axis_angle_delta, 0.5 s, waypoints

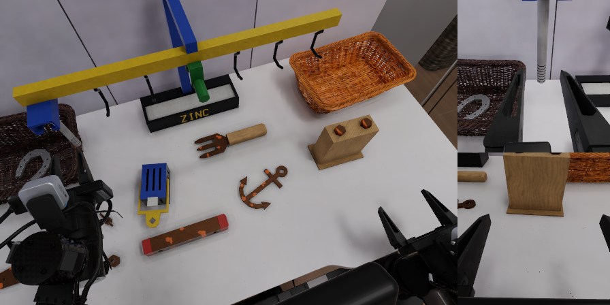R 127 -330 110, 100 0 -7, 0 -100 1, 97. L 375 228 229, 100 -1 1, -1 -100 -1, 32. Camera 89 50 655, 43 -16 -89, -34 -94 0

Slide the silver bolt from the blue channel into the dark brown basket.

left position: 1.3 -0.2 -0.2; rotation: -0.16 0.88 0.45 0.8; gripper: 3.2
